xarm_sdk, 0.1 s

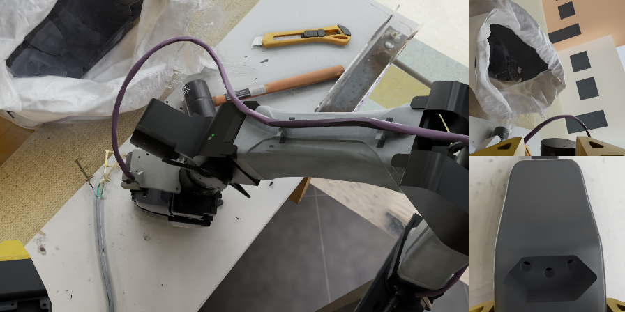R 337 -140 36, 27 14 -95, 53 -84 2, 52. L 369 55 271, 74 -66 -11, -14 -31 94, 27. Camera 144 0 751, 22 -30 -93, -81 -59 0
right.set_servo_cartesian([337.0, -139.8, 35.9, 178.7, -17.5, 32.7])
right.set_gripper_position(467)
left.set_servo_cartesian([369.3, 54.8, 271.4, 96.5, -19.1, 46.0])
left.set_gripper_position(245)

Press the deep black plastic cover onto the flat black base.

right.set_servo_cartesian([337.1, -139.8, 31.0, 178.6, -17.5, 32.7])
right.set_gripper_position(102)
left.set_servo_cartesian([369.3, 54.8, 271.4, 96.5, -19.2, 45.9])
left.set_gripper_position(252)
